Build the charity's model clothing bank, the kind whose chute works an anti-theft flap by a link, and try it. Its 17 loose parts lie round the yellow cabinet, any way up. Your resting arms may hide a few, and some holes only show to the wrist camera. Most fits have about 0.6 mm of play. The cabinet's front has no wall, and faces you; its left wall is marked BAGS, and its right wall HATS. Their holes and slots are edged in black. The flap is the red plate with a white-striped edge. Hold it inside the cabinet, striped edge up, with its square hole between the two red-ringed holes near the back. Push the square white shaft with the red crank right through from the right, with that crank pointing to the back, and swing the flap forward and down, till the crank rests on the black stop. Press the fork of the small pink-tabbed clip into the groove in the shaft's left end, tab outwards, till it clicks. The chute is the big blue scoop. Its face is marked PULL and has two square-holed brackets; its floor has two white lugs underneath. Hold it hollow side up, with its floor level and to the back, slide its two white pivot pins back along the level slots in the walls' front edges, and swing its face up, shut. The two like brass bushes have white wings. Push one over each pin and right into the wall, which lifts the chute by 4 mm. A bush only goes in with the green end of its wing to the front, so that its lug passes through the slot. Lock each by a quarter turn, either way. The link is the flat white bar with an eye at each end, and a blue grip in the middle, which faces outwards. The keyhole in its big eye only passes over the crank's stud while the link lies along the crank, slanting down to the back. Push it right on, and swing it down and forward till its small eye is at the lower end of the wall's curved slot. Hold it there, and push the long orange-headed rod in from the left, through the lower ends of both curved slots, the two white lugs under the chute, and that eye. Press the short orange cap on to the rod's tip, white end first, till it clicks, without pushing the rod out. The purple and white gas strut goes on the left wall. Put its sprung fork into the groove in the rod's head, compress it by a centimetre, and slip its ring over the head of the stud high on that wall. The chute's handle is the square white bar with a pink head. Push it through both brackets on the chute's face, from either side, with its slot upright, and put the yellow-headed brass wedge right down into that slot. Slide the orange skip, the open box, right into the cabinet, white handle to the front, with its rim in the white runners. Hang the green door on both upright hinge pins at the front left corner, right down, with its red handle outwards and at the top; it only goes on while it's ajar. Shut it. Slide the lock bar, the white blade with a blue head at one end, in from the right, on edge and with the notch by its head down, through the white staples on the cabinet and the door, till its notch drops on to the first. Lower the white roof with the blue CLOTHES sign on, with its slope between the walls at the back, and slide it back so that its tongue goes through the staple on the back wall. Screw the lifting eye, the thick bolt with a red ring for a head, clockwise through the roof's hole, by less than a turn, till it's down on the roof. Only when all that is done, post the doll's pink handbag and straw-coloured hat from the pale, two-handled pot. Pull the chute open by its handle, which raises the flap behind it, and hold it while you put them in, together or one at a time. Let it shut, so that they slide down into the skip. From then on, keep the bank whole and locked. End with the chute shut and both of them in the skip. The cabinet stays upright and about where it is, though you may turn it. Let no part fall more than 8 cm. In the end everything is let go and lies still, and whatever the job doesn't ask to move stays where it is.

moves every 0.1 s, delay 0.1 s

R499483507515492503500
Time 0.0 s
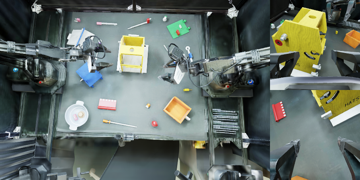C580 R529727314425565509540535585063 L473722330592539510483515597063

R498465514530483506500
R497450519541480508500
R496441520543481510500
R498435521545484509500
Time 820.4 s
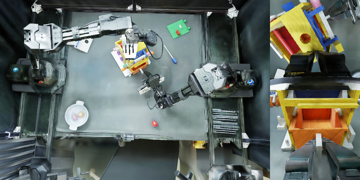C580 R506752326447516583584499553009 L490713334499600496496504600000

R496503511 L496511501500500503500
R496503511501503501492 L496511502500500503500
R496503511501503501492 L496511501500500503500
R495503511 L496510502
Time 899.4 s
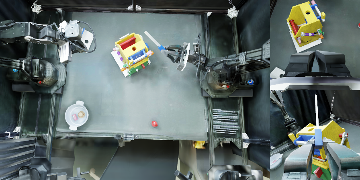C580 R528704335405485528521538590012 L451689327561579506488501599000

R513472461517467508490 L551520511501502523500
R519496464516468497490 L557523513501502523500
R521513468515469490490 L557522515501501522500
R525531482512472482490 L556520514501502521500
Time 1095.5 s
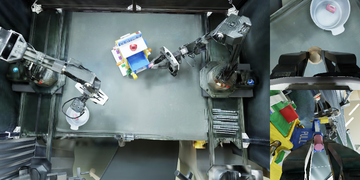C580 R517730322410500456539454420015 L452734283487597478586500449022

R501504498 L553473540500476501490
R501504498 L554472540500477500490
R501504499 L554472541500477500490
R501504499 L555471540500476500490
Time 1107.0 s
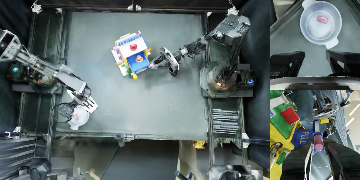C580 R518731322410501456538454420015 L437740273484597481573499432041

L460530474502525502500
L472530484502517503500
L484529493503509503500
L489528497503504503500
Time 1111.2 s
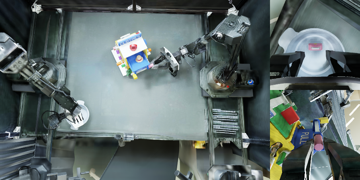C580 R518731322410501456538454420015 L421759263478597488550501413041

L493512502502501503500
L493513502502502503500
L494512501502501502500
L493512501
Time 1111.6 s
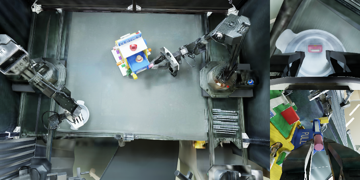C580 R518731322410501456538454420015 L421761263478597489550501413041

L493512501
L494513502
L494512502
L494510502
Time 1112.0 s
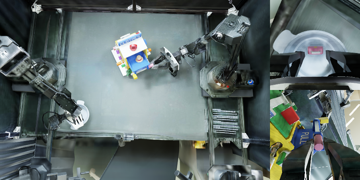C580 R518731322410501456538454420015 L420763262478597489550501413041

L495507502
L494506502
L495506502
L495506503
L495506503
L495506502
L496506502
L495506503
L495506503
L495506502
L496505502
L495505502
L495505502
L495506502
L496505502
L496506502
L496506502
L496505502
L495505502
L496505502
L496505502
L496505502
L496505502
L495506502
L497503501501501501476
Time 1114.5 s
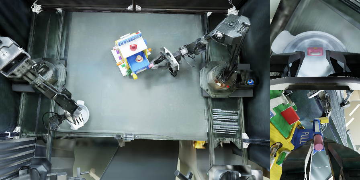C580 R518731322410501456538454420015 L420764262478597489550502413041

L498502500500501501476
L499502500500501501485
L498503501501501501485
L498503501501501501485
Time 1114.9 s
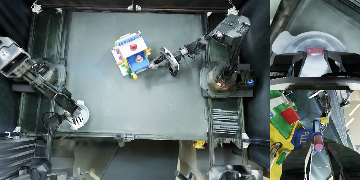C580 R518731322410501456538454420015 L420764262478597489550501413033

L497503501
L498502501
L498502501
L498503501
L498502501
L497503501
L498503501
L498503500
L498503501
L498503501
L498503501
L498503501
L498503501
L498502501
L498503501
L499502501
L498502501
L498502501
L498502501
L499503500
L498503501
L499503501
L499502500
L498502501
L501496501
L503489501500500500490
L506480502
L508474502
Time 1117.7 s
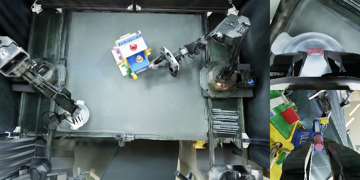C580 R518731322410501456538454420015 L419762262477597490548502413033

L508471502
L507470502
L509470502500497499490
L510470504500496499490
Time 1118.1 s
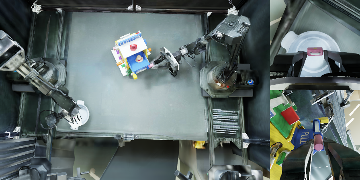C580 R518731322410501456538454420015 L421753263477597489549502413033

L522472513500486500490
L534473521500476500490
L546473530500470499490
L551472534499470499490
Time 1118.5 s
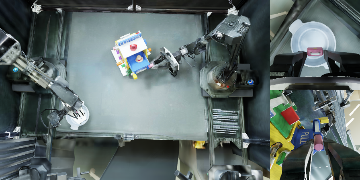C580 R518731322410501456538454420015 L428743268479597486564502423033

L554472536499472499490
L555471536499473499490
L554472537500475499490
L554473537500476500490
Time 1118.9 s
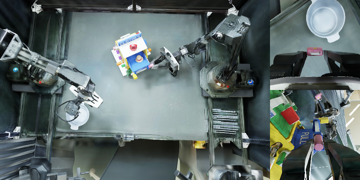C580 R518731322410501456538454420015 L446733280486597479586501449033

L555474537500477500490
L555473538500477500490
L555474539500477500490
L554473539500477500490
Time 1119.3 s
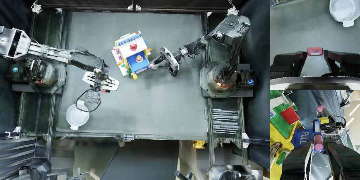C580 R518731322410501456538454420015 L464724293493597476597501475033

L555473539500476499490
L555472539500475499490
L554472540500474499490
L554472540500473499490
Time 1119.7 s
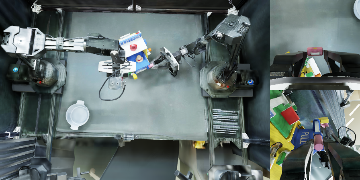C580 R518731322410501456538454420015 L483715305500597475600501504033

L552473540500469499490
L551473539500467498490
L534487527500477498490
L517500516500488498490
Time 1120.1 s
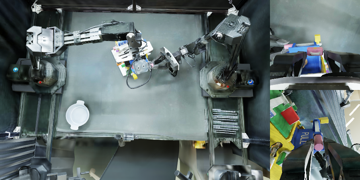C580 R518731322410501456538454420015 L500708318508597477592502540033

L506509509500496498490
L503513506
L500516507
L500514507
